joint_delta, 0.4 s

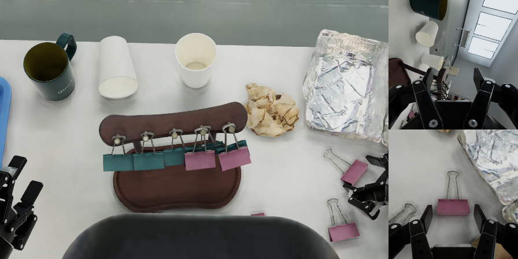R joints 32 -19 37 22 25 12 -36, 388 -311 19, 43 40 -81, 76 -64 9, 67. L joints 27 21 -74 -96 -127 13 18, 320 249 213, 92 -31 -22, 28 16 95, 67. Camera 48 -13 1149, 35 1 -94, 2 -100 0

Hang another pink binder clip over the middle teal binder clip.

R504503498490498507495460 L500500500500500500500501
